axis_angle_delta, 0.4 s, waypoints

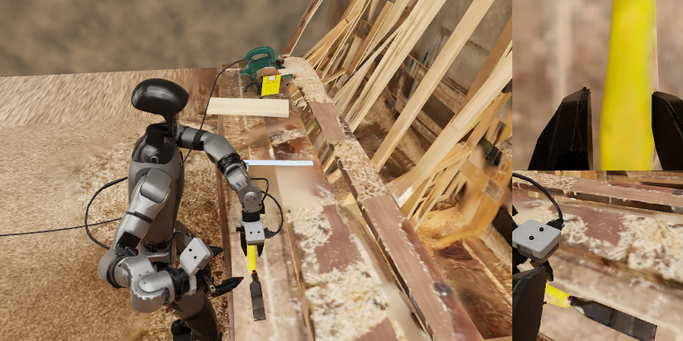R 169 -354 210, 86 46 -24, 45 -89 -7, 80. L 240 -181 36, 0 -37 -93, -100 -2 1, 31. Camera 166 -857 829, 10 80 -59, 99 -12 0

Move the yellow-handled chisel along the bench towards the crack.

right position: 0.0 0.0 0.0
left position: -0.2 0.0 -0.9; rotation: 0.51 0.13 -0.85 0.4; gripper: 0.0
